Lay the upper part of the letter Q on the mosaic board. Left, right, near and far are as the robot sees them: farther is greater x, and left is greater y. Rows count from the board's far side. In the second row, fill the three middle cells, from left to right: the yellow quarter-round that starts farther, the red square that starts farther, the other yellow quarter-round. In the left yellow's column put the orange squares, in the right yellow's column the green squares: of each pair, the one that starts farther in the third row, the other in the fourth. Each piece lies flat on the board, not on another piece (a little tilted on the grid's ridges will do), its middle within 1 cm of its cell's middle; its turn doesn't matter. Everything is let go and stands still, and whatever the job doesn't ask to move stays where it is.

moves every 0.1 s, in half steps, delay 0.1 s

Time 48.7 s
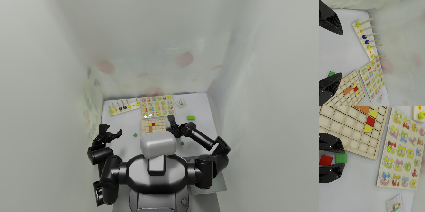C561 R516854392485587547595499532024e590778315 L413808376525560576595500469093e417795257

R432486511500518502490e426540505
R430494507500518502490e422540502
R458496504500512502490
R464500506500510502490
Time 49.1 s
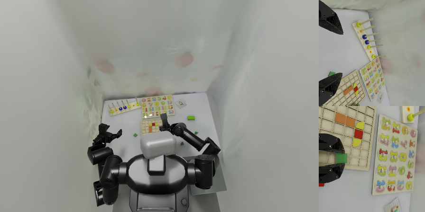C561 R502851394490587549598500521024e577785316 L413808376525560576595500469093e417795257

R468504509500514500490
R456502506500512502490
R476502503500506500490
R484506503500506500490
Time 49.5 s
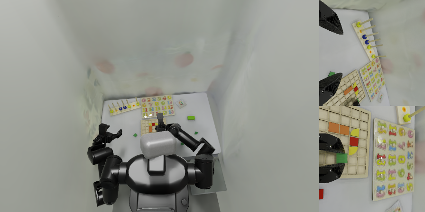C561 R496852395493587549599501513024e569787317 L413808376525560576595500469093e417795257

R484508505500506500490
R480506501500506500490
R486504503
R488504503
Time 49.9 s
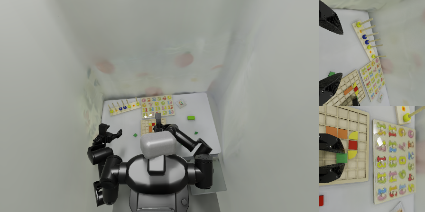C561 R492853395495587549600501509024e565788317 L413808376525560576595500469093e417795257

R492506502500504500490
R494506504
R494508502e500494508
R496510502e500494510
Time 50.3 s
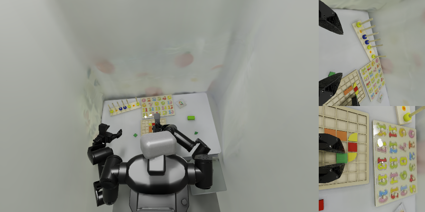C561 R490855395496587549600501507024e562789317 L413808376525560576595500469093e417795257

R498504504
R502498506
R502496506
R502496504
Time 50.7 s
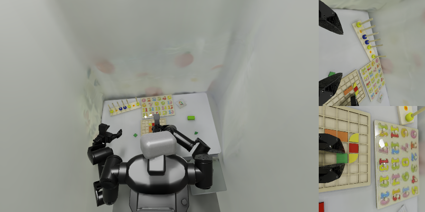C561 R490856395496587549600501507024e562788318 L413808376525560576595500469093e417795257

R500496504
R500496504
R500496504
R500498504
R500498502
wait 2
R500504502500502500504
R500508502
R500510500500500500507
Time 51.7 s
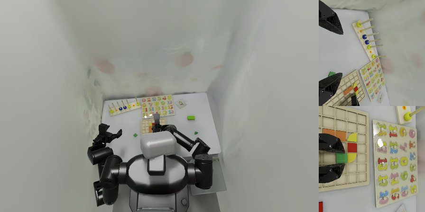C561 R490856396496587550600501507024e562788318 L413808376525560576595500469093e417795257

R500508498
R500506498500500500514
R500504498500500500514
R500504496500500500511
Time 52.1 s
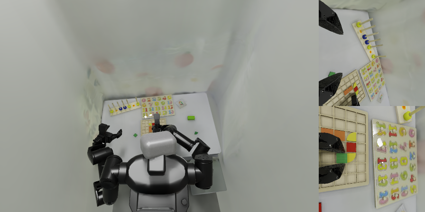C561 R490856396496586550600501506026e562788318 L413808376525560576595500469093e417795257

R500504496
R498504496e504496506
Re504494508
hold
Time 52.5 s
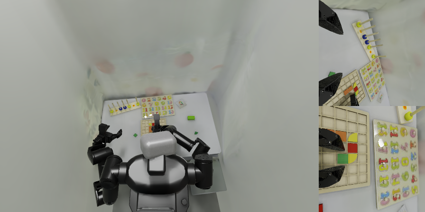C561 R490857396496587550600501506036e563788318 L413808376525560576595500469093e417795257

R508488500500498500500
R514474497
R532462494502496500500 Le488494495
R544456492504494500500 Le486494495
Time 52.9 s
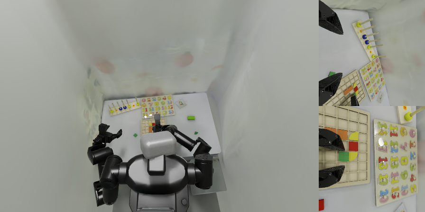C561 R492854395495587550600500508036e566787318 L413808376525560576595499469093e417795257

R558462489504492500500 L494500498
R555468485504490502500
R559474485504492502500
R557476483504492502500
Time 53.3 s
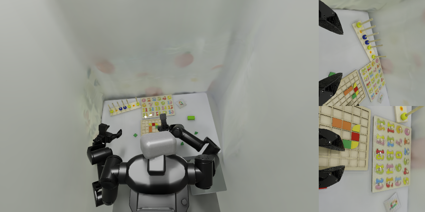C561 R503847393492585552599500514036e579784316 L413808376525560576595500469093e416794257

R559478481504490500500
R561478481504490500500e562478465
R561478481504492502500e560476461 L512512499496504502460e476492497
R561480483504492502500 L522524499492508502460e466490502
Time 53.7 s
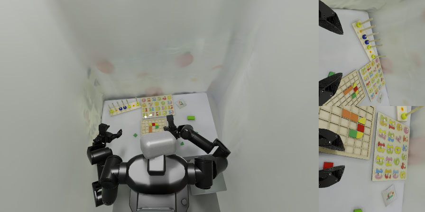C561 R515842390488583554598500521036e592779310 L413808376525561576595500469091e415794257

R563482483504490502500 L536542498486514505460
R561482483504492502500 L546554500482518507466
R563482483504492500500 L552556502482518507482
R561482481504490502500 L552558502484518507491
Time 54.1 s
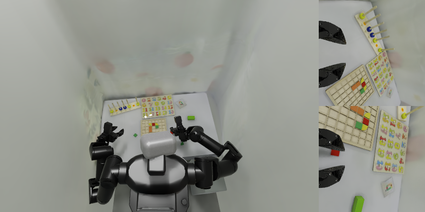C561 R527839387484581556596500527036e604772303 L419815376528567568592500462048e408792259

R563484483504492502500 L552560502484518507500
R565486483504492500500e548442458 L548560500484518509500
R563486481504492502500 L548560500484518509500
R563484481504492502500 L546562500484518509500
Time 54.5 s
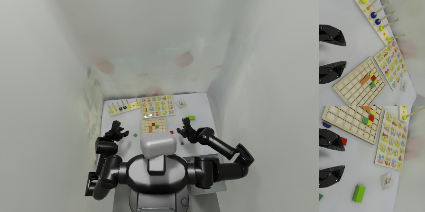C561 R541835384479579557594500535036e616758295 L429828376532577555586500450039e402791266

R565488479502492500500 L544562500486516509500
R563488481502492502500 L542562500488514509500
R565488481504490502500 L540566498488514509500
R561492481502492500500 L534562498490512506500
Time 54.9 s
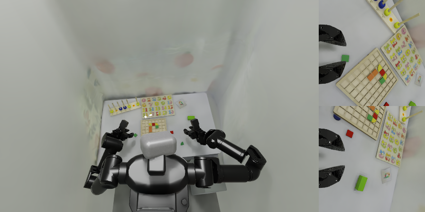C561 R554831381473577558591501541036e623742288 L437840376532583545581500441039e399791274

R539498484 L522542499494508504500
R533500486500496500500 L512530499496504502500
R533496486502496502500 L508526502498504502500
R539500486500498500500 L508524500
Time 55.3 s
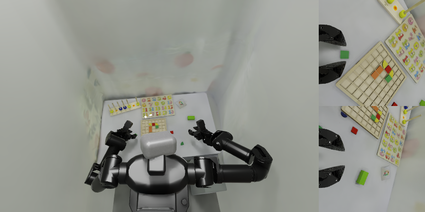C561 R562829379470575559589500546036e625730286 L441848376532586540578500437039e400792277

R527502487500498502500 L508520498498502502500
R520502493 L504514498
R518502491498500500500 L504512500
R514500493 L502510502
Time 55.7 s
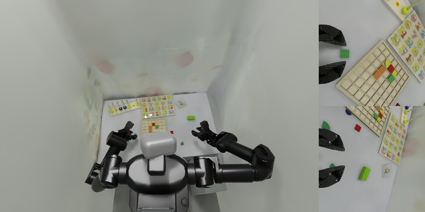C561 R566829377469575558588500547036e625724285 L442852376531587539577501436039e400792278

R516498497500500502500 L504510500
R514500495 L504510500
R516500495500500500500 L504510498498502500500
R514500493 L502510498
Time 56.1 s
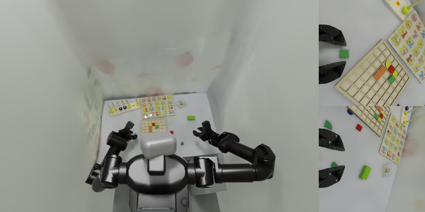C561 R569828377468575558587500548036e625721285 L442853376531587539577501436039e401792278

R512500495500500500500 L502508500e512506497
R508502498 L502504500e512506497
L508504498
L504504496
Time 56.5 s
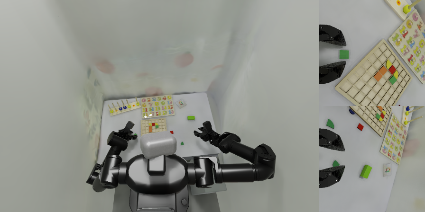C561 R570828376468575558587500549036e625720285 L442854377531587539577501436039e402793278

L504504496
L504502498
hold
hold
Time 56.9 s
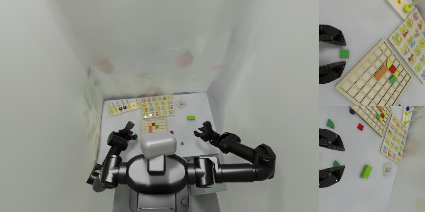C561 R570829376468575558587500549036e625720285 L442854376531587538577501436039e402793277

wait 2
L502518500
L504536502
L502534498
L500522496
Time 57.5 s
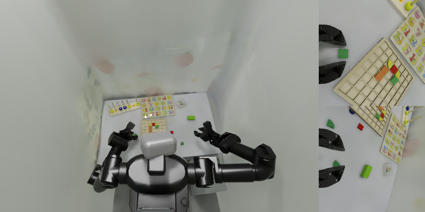C561 R571829376468575558587500549036e625720285 L443858377532587538576501435039e403793277

L500510498500500500471
L500506498500500500471
L498502500500500500478
L498500498500500500487
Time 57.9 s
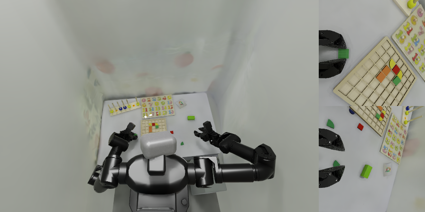C561 R571829376468575558587500549036e625720285 L443860377532587538576501435023e404794276

L502488500500498500487
L506474500500496500487
L526460509504488498490
L545454516508482496490
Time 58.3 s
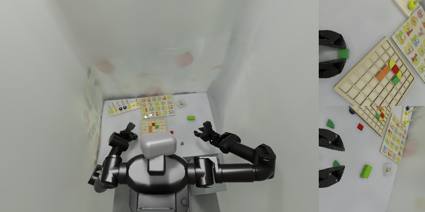C561 R571829376468575558587500549036e625720285 L443858376531587538577500437023e404794277

L563462517510478492490
L565470517508476494490
L569478515506474494490
L571480517506474496490
